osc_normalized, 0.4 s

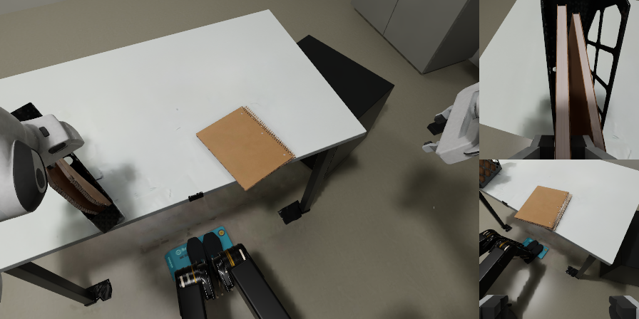R 398 -539 309, 40 30 -86, 60 -80 0, 78. L 633 288 273, 33 6 -94, 31 -95 4, 12. Camera 141 17 880, 50 -19 -84, -35 -94 0

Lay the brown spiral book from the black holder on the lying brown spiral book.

[0.000, 0.000, 0.000, 0.000, 0.000, 0.000, -1.00, -0.202, -0.126, 0.617, 0.175, -0.098, -0.039, 1.00]
